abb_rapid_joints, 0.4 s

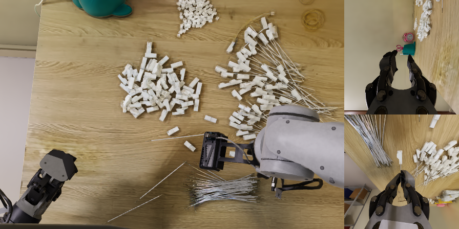R joints 9 -39 -41 -115 -28 -9 56, 288 -223 74, 0 -1 -100, 99 -11 0, 0. L joints 71 -35 3 -98 170 48 -53, 260 148 125, 85 -53 0, 0 0 -100, 24. Camera 206 -52 965, 18 1 -98, 5 -100 0
T_ROB_R: MoveAbsJ [9.1,-39.0,-41.1,-115.0,-27.7,-9.3,55.5], vmax, fine, tool0;
T_ROB_R: g_MoveTo 0.1;
T_ROB_L: MoveAbsJ [70.8,-35.3,3.1,-98.3,170.2,47.5,-52.5], vmax, fine, tool0;
T_ROB_L: g_MoveTo 24.5;

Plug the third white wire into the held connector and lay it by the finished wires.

T_ROB_R: MoveAbsJ [9.0,-26.3,-43.2,-116.5,-36.7,-16.3,52.8], vmax, fine, tool0;
T_ROB_R: g_MoveTo 0.0;
T_ROB_L: MoveAbsJ [71.3,-35.3,2.4,-98.3,170.1,47.5,-52.1], vmax, fine, tool0;
T_ROB_L: g_MoveTo 25.9;
